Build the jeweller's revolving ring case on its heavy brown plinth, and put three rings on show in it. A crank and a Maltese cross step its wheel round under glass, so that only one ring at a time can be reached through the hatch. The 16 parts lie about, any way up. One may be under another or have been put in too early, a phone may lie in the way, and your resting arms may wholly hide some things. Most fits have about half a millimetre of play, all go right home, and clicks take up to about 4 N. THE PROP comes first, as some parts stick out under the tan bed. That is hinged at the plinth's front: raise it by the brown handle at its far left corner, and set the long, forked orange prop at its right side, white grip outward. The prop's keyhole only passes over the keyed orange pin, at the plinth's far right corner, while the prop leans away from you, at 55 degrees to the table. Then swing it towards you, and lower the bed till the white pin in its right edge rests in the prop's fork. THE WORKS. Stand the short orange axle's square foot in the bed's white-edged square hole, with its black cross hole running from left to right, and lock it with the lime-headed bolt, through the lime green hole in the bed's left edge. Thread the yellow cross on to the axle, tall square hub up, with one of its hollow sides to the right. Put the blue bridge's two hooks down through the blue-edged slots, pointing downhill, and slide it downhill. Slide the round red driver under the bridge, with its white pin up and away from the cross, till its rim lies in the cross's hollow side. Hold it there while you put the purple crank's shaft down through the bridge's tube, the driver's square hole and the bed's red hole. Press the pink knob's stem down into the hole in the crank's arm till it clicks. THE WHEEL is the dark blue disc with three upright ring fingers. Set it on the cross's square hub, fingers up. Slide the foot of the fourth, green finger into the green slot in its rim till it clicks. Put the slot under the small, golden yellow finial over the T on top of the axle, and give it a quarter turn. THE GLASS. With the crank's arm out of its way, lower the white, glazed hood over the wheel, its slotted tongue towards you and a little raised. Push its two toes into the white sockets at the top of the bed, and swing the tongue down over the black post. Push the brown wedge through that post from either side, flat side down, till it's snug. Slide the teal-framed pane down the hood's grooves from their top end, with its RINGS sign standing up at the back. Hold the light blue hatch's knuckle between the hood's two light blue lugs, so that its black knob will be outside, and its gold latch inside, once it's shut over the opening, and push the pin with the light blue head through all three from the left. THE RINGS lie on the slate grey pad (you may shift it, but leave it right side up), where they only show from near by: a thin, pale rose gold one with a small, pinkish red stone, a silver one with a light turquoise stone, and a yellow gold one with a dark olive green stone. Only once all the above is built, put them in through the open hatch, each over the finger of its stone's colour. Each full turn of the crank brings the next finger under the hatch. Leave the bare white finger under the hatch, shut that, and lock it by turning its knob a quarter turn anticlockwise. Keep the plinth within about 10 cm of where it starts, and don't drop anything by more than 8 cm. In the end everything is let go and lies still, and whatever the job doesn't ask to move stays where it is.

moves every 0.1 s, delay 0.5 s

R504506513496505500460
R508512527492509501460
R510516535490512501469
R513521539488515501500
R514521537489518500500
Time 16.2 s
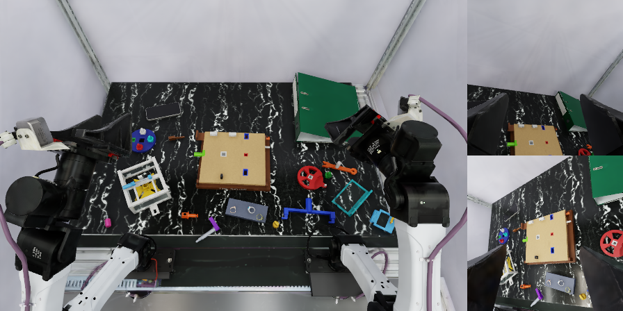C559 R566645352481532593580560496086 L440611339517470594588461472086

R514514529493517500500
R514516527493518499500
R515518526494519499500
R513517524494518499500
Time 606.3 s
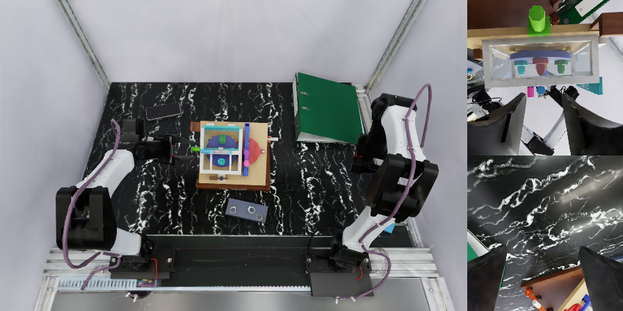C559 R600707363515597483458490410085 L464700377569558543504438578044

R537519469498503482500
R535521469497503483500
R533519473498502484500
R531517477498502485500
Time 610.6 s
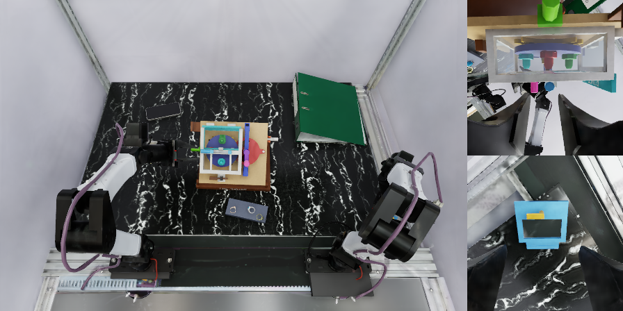C559 R622730329543585470443500418085 L467701374572557540503439579034

R506514500 L505503507
R506513500 L504503506
R505511501 L502502505
R504510502 L503502505
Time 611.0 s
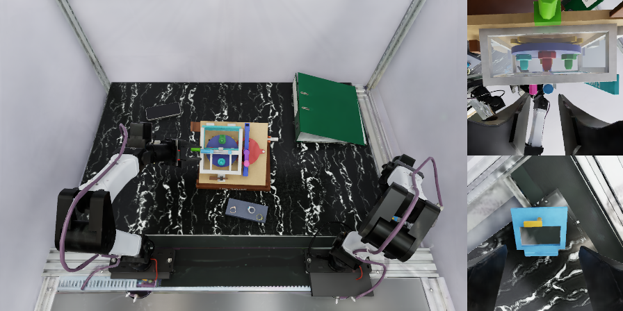C559 R623733327543585470442500418085 L470701374572556541503438579034

R503509502 L503503505
R503509502 L503503504
R502508501 L501503504
R502508501 L500502504
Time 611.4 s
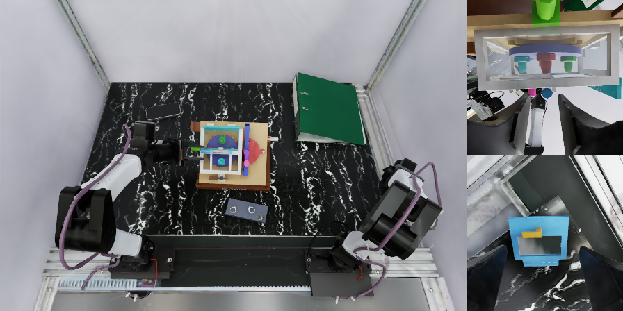C559 R625736326543585470442500418085 L472702375572556541503438578034

R501508501 L500501504
R501507502 L500501504
R500506502 L499501503
R500504502 L500500502
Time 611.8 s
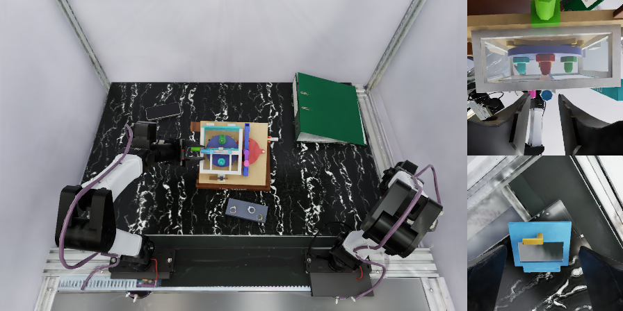C559 R626737326543585470443500418085 L472702375572556541503438578034

R500504502
R499504502
R499503502
R499502502
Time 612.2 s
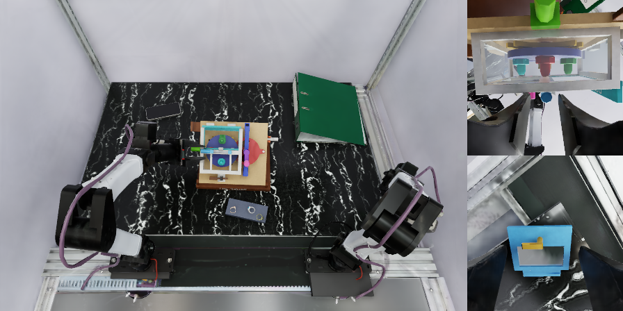C559 R627739326543585470443500418085 L472702376571556542503438578034

hold
hold
hold
hold
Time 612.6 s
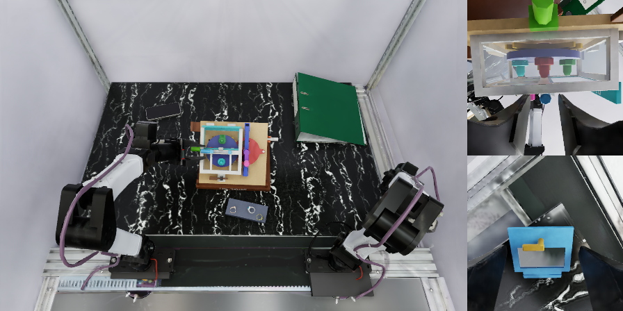C559 R627739326543585470443500418085 L472702376571556542503438578034

hold
R500499500500500499460 L500500500500500500466
R500499500500500499460 L500500500500500500466
R500499500500500499460 L500500500500500500477
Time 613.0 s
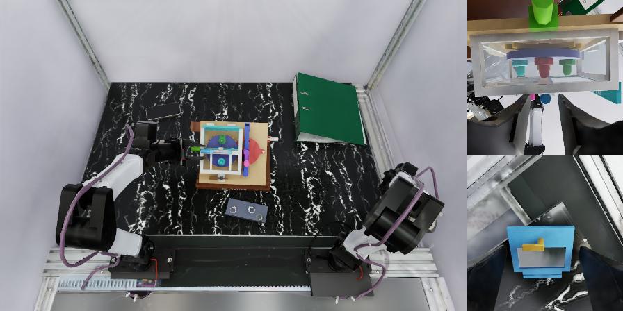C559 R627740326542586470443499418085 L472702376571556542503438578034

R500499500500500499460 L500500500500500499489
R500499500500500499460 L500500500500500499489
R500500500500500499460 L500500500500500500489
hold
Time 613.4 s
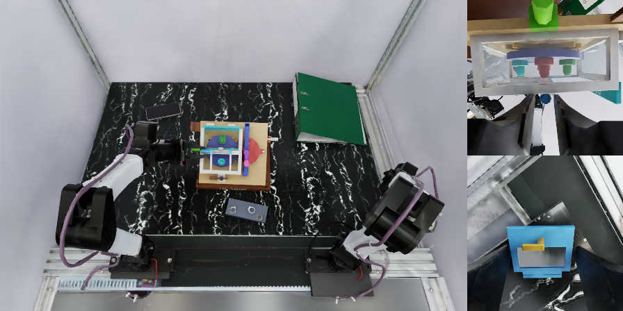C559 R627740326542586470443499418071 L472702376571556542503437578018

hold
hold
hold
hold
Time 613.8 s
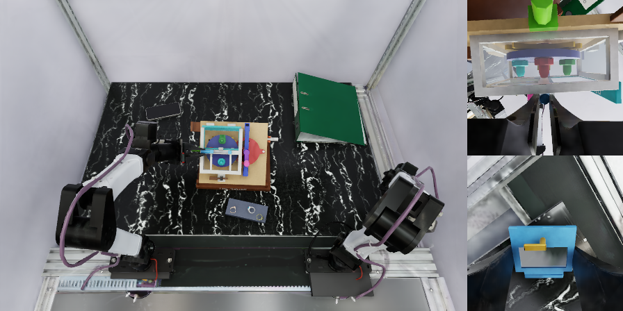C559 R627740326542586470443500418066 L472702376571556542503437578012

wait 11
R500497500 L499500500
R499496500 L498500500
R498494500 L497500500
R497492501501500501490 L497500500
R495486503 L494500500
R493480504 L492500500
R492475505 L489500500
R493472506 L487500500
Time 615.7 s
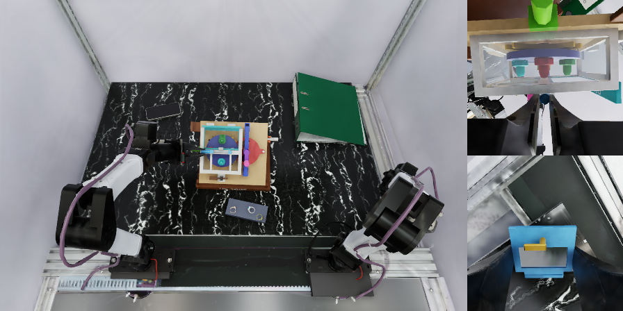C559 R627740326543585470443500418066 L472702376571556542503437578012

R495478505 L489500500
R494481503 L490500500
R494483502 L490500500
R494482503 L491500500
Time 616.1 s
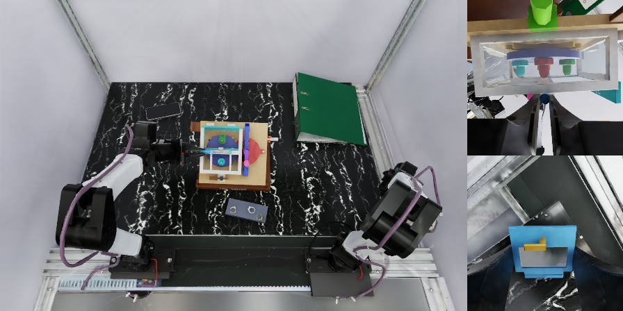C559 R626737326543585470443501418066 L472702376571556542503437578012

R496483504 L492500500
R497487503 L491500500
R498491502 L489500500
R499493502 L488500500
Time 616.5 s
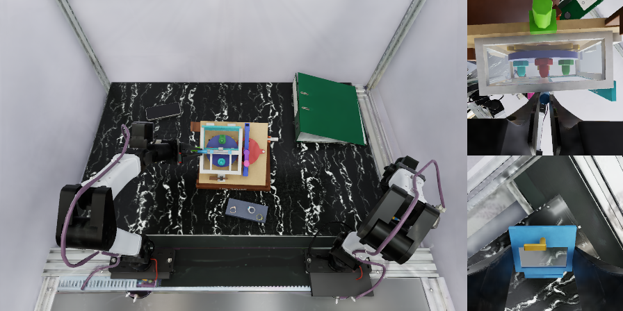C559 R625732327544585471443501418066 L470702376571555543502437578012

R499493503 L487500500
R500493504 L490499501
R500494504 L493499501
R499496503 L496499501
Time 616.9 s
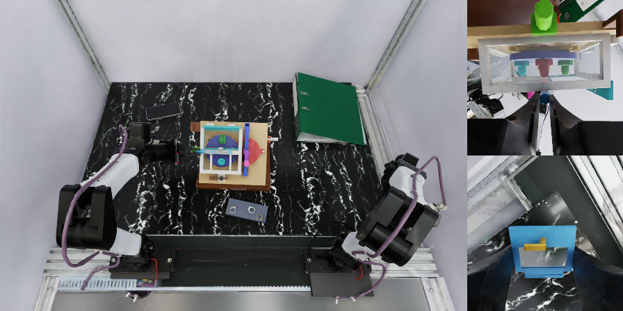C559 R624729327543585470443501418066 L468702376572555543502437578012

R498499502 L496499501
R498500501 L496499500
L496499500
L497499500
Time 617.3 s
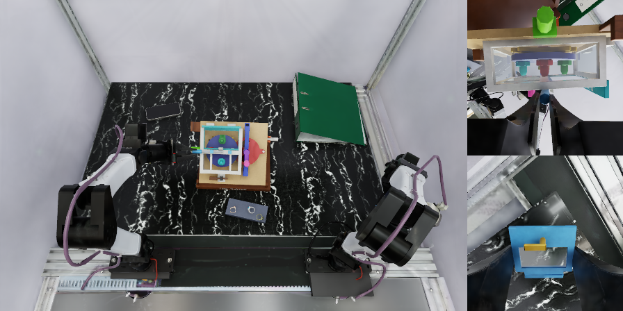C559 R624728327543585470443500418066 L465703376572555543501438578012

L498499500
hold
hold
hold
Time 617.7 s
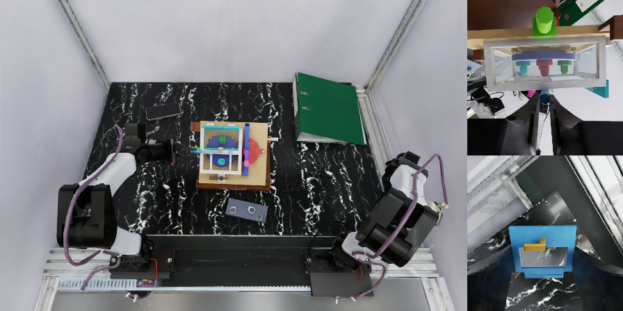C559 R624727327543585470443500418066 L465703376572555542502437578012

hold
hold
R496494511501492501490 L500500500
R491487522502484501490 L499500500
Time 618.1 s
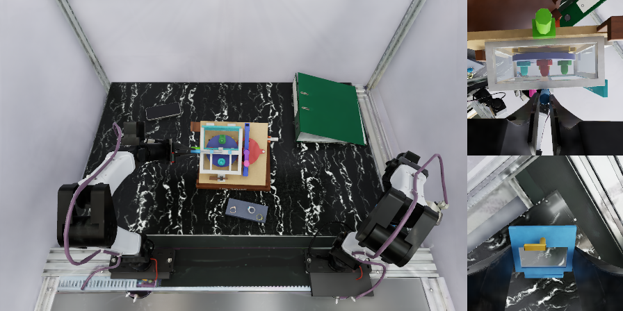C559 R624727327543585471443501418066 L464702377572556542503437578012

R487482531502477501490 L498500500
R484480532502473501490 L497500500
R483481529500472500490 L494500500
R483483526499472500490 L492500500
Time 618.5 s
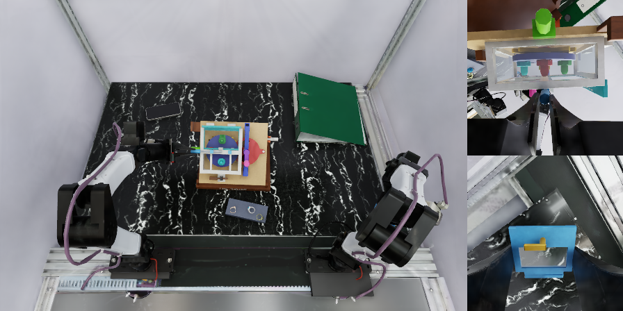C559 R623727328543586471443501418066 L464702377571556542503437578012

R482483526499471499490 L490500500
R482483526499471498490 L490500500
R482483527500471496490 L490500500
R482482528501471495490 L490500500
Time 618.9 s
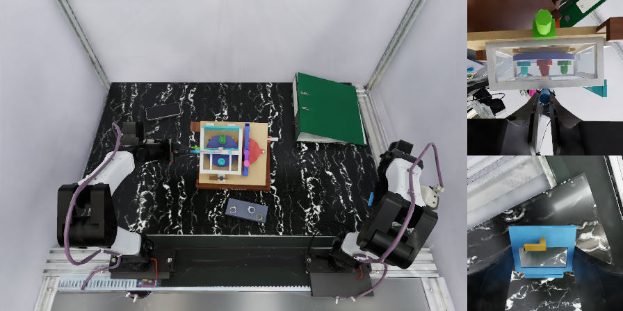C559 R619721338548586486463505407066 L464702377571556542503437578012

R482482529501472494490 L490500500
R483482531503472493490 L491500500
R482481533504472492490 L492500500
R482481533505473490490 L494500500
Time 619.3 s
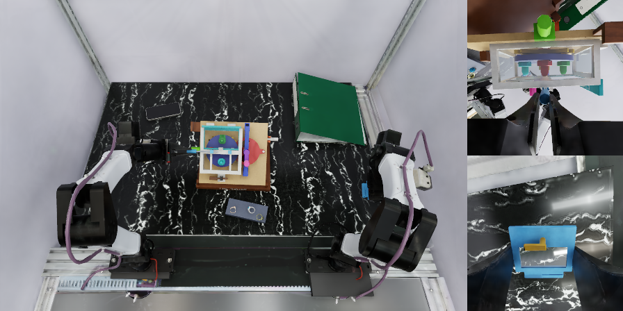C559 R614717345551586498487505401066 L461703377571556542502438578012

R482479534506473489490 L497500500
R482478535507474488490
R482477535507475486490
R481475536508475485490
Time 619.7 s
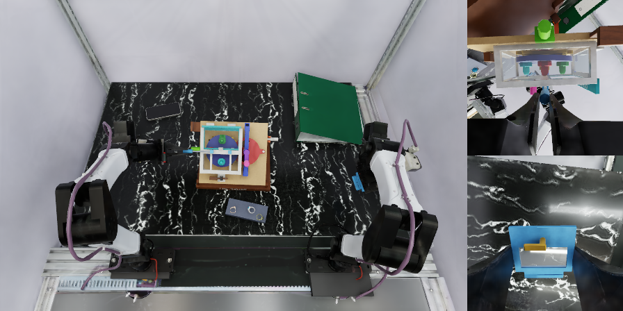C559 R607712352552584512515505401066 L458703377571556542502438578012

R479474536509475485490
R479474536511476485490
R477473536512477484490
R474471536513477484490
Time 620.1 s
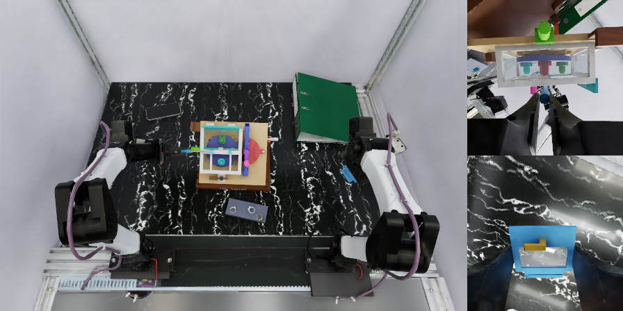C559 R599709360551581529542506409066 L456703377571556542503438578012

R471469535514478484490
R470468535515479484490
R481472528513486487490
R479472528514487488490
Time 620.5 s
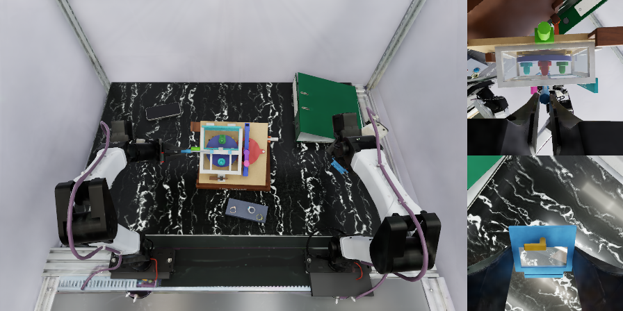C559 R590704367549575545565504424066 L456703377572556542503437578012

R476471527515487488490
R478473524514489489490
R471473524515488489490
R470472523516488489490
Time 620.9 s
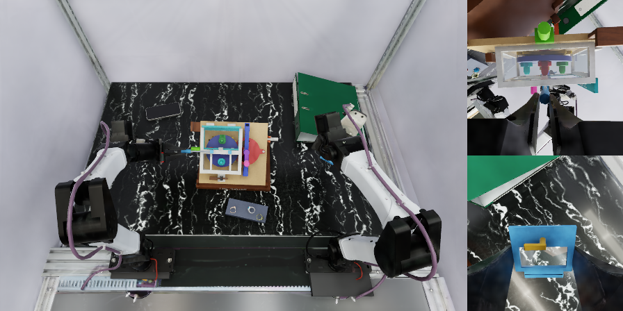C559 R579700374543566562582501442066 L456703377572556542503437578012

R473475521515490490490
R468475520515490490490
R466477518515490490490
R466478516515491490490
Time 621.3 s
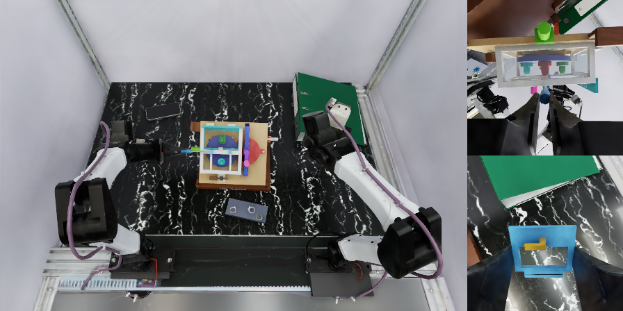C559 R571695378538557573590497456066 L456703377572556542503437578012

R463477514516491491490
R463477511517492492490
R461478509517493492490
R459481505517493493490
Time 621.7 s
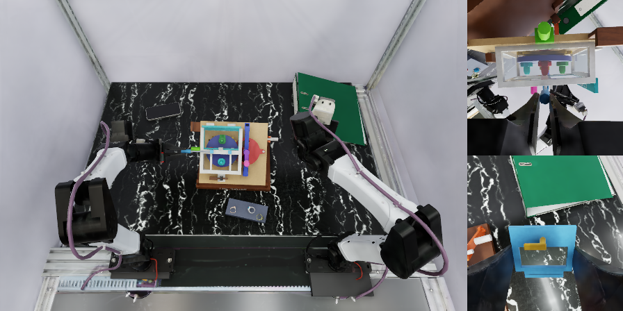C559 R561689382531546583595494468066 L456703377572556542503437578012

R459482503517495494490
R459482500517495495490
R473485501513498497490
R473487498513499498490
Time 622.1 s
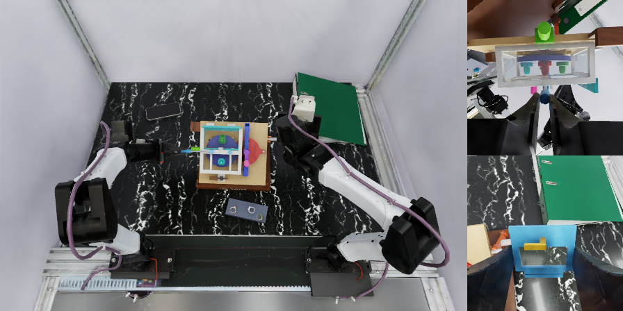C559 R549684384522534591597490480066 L456703377572556542503437578012

R472488495513499499490
R464489492514499499490
R471493493511499500490
R472494492511500501490
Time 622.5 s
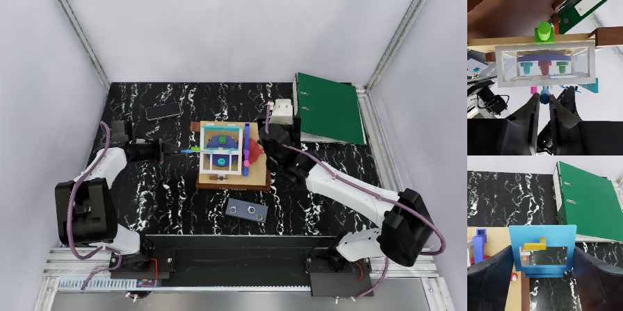C559 R534679383513521597598485489066 L456703377572556542503437578012

R473495490511501503490
R466496486512500504490
R473500488509500503490
R474503487508500505490
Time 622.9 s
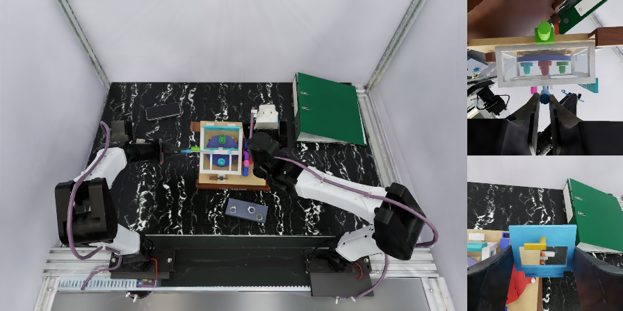C559 R524677380509511599598484493066 L456703377572556542503437578012

R475504487508501506490
R469508484509501508490
R475509487507501506490
R475511488506501507490
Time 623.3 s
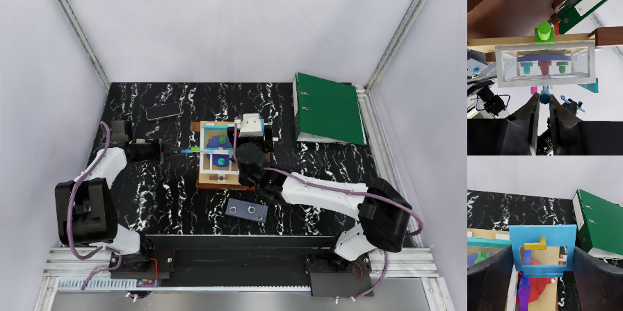C559 R513676377505503600599485495066 L456703377572556542503437578012

R478509491506501510490
R475510491506501512490
R481507494505501509490
R483506494504500509490
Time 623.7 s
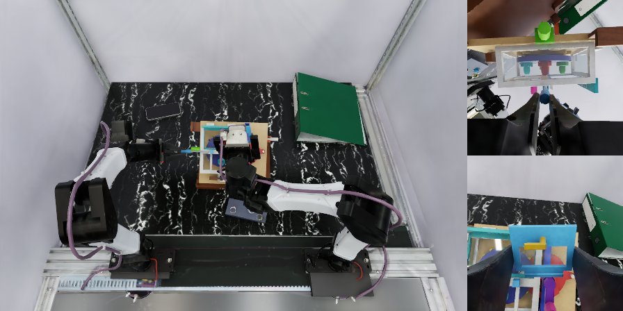C559 R503679372503497600599487496066 L456703377572556542503437578012

R487503497504501509490
R487504499504501509490
R488509500503500507490
R491510501503500505490
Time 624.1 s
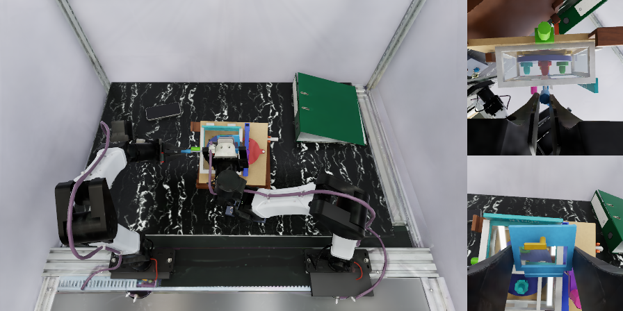C559 R496685369503494600599491496066 L456703377572556542503437578012

R493504500503499505490
R495501503503499505490
R498501505502499504490
R499501505502499503490
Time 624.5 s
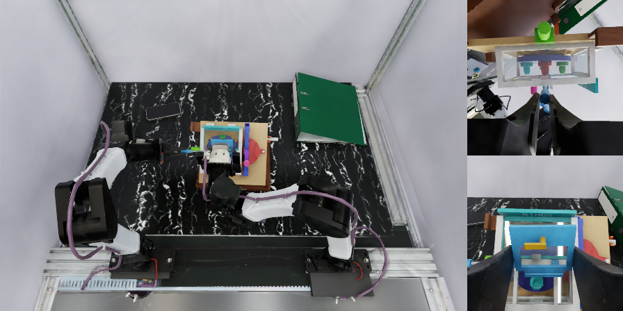C559 R491688368505492600600497495066 L456703377572556542503437578012

R498502506502499502490
R497503508
R498504509
R498502508
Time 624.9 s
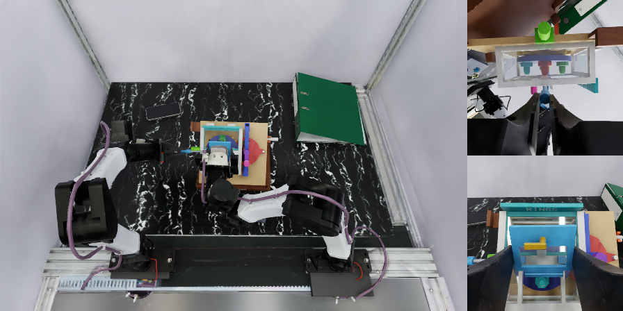C559 R490690369505491599600499494066 L456703377572556542503437578012

R499501507502499502490
R499500507502499503490
R498500506502498503490
R499500506502498502490
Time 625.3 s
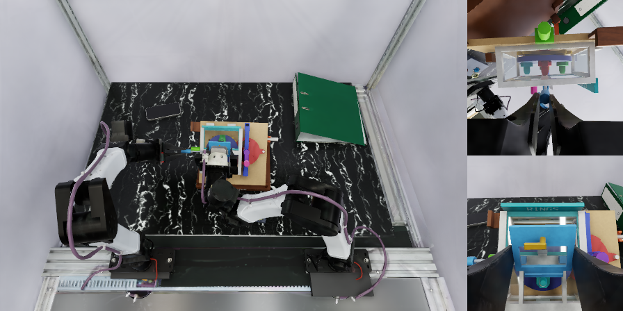C559 R490690369506491599600499494066 L456703377572556542503437578012

R499500505
R499500503
hold
hold
